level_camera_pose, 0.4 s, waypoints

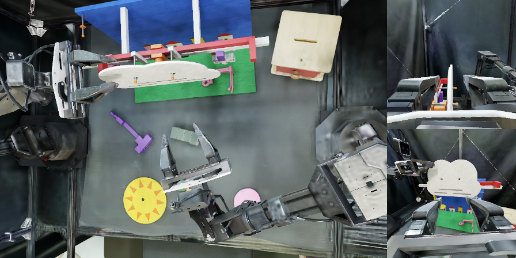R -160 564 18, -30 -17 94, 95 0 31, 63. L -270 469 132, 98 -17 7, 7 1 -100, 38. Camera 875, -23 97 5, 97 23 0
R460641255470483594595500531063 L433617283598483507507501400038

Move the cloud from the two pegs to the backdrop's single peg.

R460641254470483594595500531063 L433618282598482506507501400036
